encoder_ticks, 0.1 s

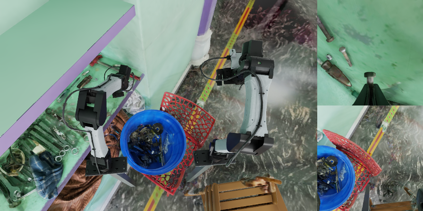R joints -14 76 98 -84 -7 -11, 269 -326 306, 48 0 -88, -2 -100 -2, 98. L joints -17 112 77 -39 -35 62, 423 252 64, 39 48 -78, -85 -13 -50, 6. Camera -194 15 946, 49 -3 -87, -8 -100 -1
1892,2910,3167,1088,1973,1928,98,1855,3322,2923,1606,1647,2759,6

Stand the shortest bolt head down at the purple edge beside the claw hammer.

1892,2910,3167,1088,1973,1928,98,1832,3406,3062,1554,1612,2881,0
